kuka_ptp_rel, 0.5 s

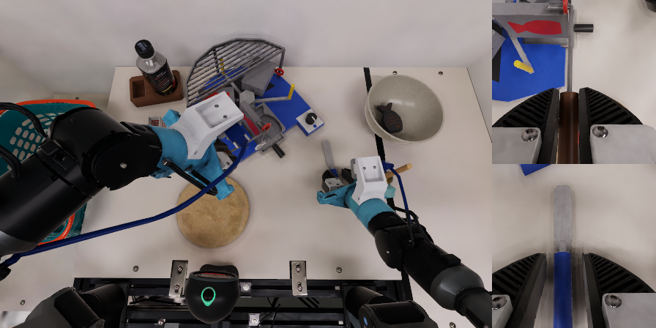R joints 4 78 -15 -5 -11 5, 294 -257 23, 67 7 -74, 11 -99 0, 31. L joints -39 89 -75 -10 53 20, 293 17 174, 30 -40 -87, -81 -59 0, 15. Camera 145 -25 588, 30 0 -95, 1 -100 0

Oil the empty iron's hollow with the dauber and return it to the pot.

R: PTP_REL {A1 -5.97, A2 -29.09, A3 -5.41, A4 2.32, A5 31.90, A6 -1.21}
R: GRIP(46.1)
L: GRIP(0.0)
